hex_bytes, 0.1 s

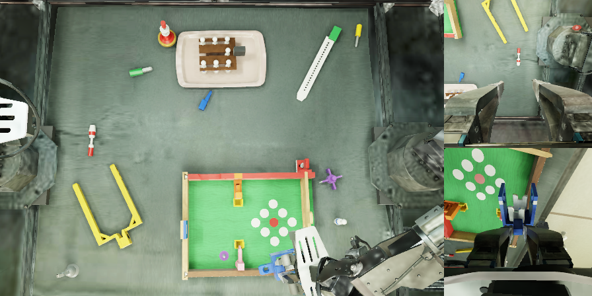R 128 729 -103, -36 93 -6, 21 2 -98, 14. L -298 519 116, 0 100 0, -100 0 0, 37. Camera 858, 2 98 18, 100 -2 0

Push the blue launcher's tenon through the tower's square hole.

77479783B816801842FFF800800800800800800479
